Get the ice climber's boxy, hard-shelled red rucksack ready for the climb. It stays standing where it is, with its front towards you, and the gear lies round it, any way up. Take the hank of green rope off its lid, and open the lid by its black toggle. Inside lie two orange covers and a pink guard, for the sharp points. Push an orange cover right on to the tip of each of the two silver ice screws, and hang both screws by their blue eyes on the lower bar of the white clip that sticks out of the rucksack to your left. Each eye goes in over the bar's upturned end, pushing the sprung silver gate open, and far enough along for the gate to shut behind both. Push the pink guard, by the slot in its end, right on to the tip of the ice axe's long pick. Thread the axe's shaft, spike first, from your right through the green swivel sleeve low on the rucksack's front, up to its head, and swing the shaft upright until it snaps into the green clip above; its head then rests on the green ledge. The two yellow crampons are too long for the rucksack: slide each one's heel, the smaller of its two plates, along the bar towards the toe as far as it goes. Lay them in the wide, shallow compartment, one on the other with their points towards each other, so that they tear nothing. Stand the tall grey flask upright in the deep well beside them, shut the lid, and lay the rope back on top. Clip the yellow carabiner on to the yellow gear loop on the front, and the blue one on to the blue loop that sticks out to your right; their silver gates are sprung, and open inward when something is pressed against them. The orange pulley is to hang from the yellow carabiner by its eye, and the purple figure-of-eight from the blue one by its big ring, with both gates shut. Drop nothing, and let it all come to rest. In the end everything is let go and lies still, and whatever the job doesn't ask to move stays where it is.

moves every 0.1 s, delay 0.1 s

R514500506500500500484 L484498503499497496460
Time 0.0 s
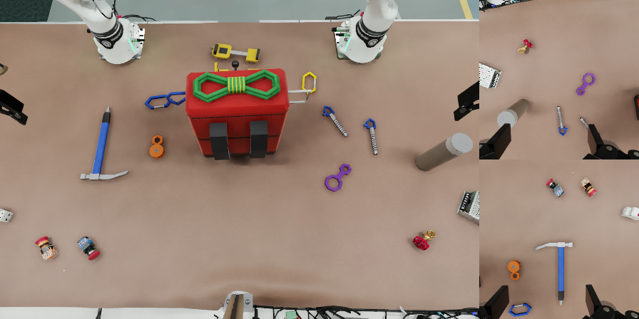C571 R371641321498600495400498500089e369589442 L625632315500600495401500517090e630589435

R528499512500500500484 L469496507499494493460
R552499523500495500485 L444495518495490487460
R571497533500490500500 L428493528492488483473
R581496541500480501500 L420493542488488484489
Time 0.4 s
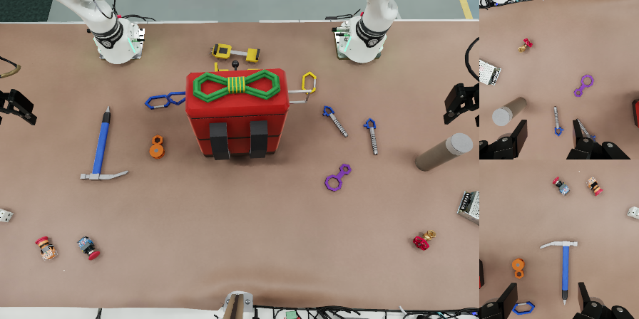C571 R379642323498600496400498496073e370589443 L614631317506600494401507510053e628589436

R584495545501472501500 L421493552484490486500
R581496545501467501500 L430495559481492489500
R578498543501465501500 L438498564480494491500
R577500541501466501500 L443501566480496494500
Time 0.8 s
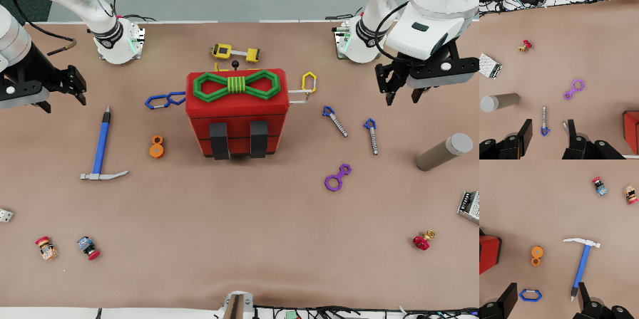C571 R410641335498600496406497465073e375588449 L582630332520596480402520498046e624586450

R577501539502467500500 L446504567479497496500
R578502538502467500500 L447507567480498499500
R578502536502468500500 L448510567480499501500
R580503533502468500500 L448513566481500503500
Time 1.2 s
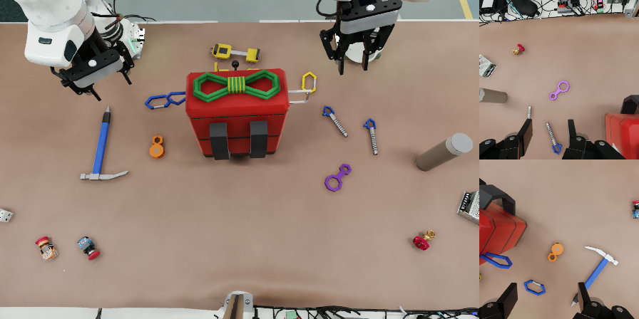C571 R435642346498600497423497436073e378588450 L560631353520591464402519493046e625585466

R582504528502468500500 L448515565481501504500
R584505523502467500500 L447519562483501505500
R585506519502467500500 L446521559484502506500
R585508515502465501500 L444526552486502506500
